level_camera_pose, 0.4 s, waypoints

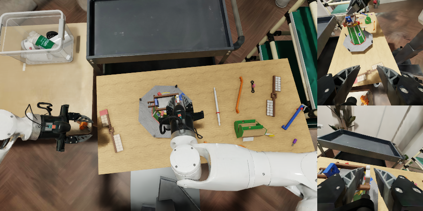R 72 640 178, -2 49 87, 98 -18 12, 26. L -249 652 76, 67 74 3, -3 7 -100, 40. Camera 861, 0 97 24, 100 0 0
R518660294498549587598482512026 L438663269567574503497507400040

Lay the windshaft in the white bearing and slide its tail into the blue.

R521655286498553585598483513040 L427674271556582509485520403040
